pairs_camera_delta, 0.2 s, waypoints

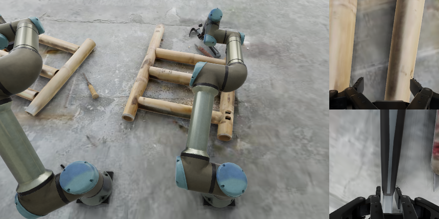R 284 -519 1402, -2 4 100, -88 47 -4, 29. L -773 -255 1113, -2 52 86, 25 -82 51, 87. Camera 952, 2 -52 -85

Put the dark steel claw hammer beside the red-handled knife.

R: position x=-1 y=+1 z=+2 rotation rx=-0.2 ry=+0.0 rz=-0.2 grip=+25 | L: position x=+0 y=+0 z=+0 rotation rx=+0.0 ry=+0.0 rz=-0.2
